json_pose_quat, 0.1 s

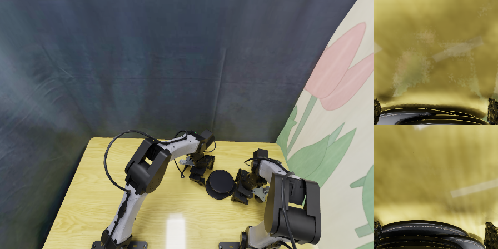R 233 -227 16, 10 33 -94, -93 36 2, 91. L 298 -102 14, -18 -33 -93, 88 -47 0, 93. Camera -116 -5 816, 68 -1 -74, 0 -100 1
{"right": {"position": [0.233, -0.227, 0.016], "rotation": [0.135, -0.557, 0.812, 0.108], "gripper": 0.091}, "left": {"position": [0.298, -0.102, 0.014], "rotation": [0.096, 0.841, 0.507, -0.164], "gripper": 0.093}}

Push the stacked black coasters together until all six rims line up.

{"right": {"position": [0.239, -0.226, 0.016], "rotation": [0.144, -0.551, 0.816, 0.097], "gripper": 0.093}, "left": {"position": [0.289, -0.116, 0.013], "rotation": [0.091, 0.840, 0.510, -0.164], "gripper": 0.094}}
